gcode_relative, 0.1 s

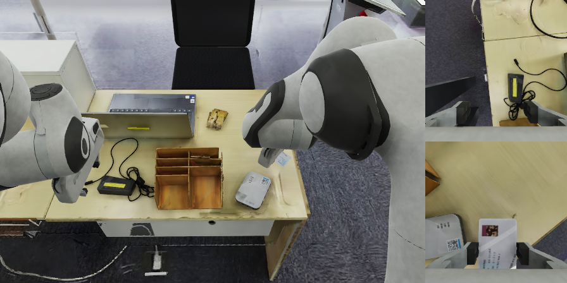R 571 -208 72, 1 2 -100, 78 -63 0, 50. L 419 316 170, -1 1 -100, 99 -11 -1, 73. Camera -1 5 807, 65 -1 -76, -1 -100 1

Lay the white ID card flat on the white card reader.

T1 G91 G1 X-9.4 Y8.9 Z-1.7 A0.1 B0.0 C2.0 S45.7
T2 G91 G1 X0.0 Y0.0 Z0.0 A0.0 B0.0 C0.0 S73.5
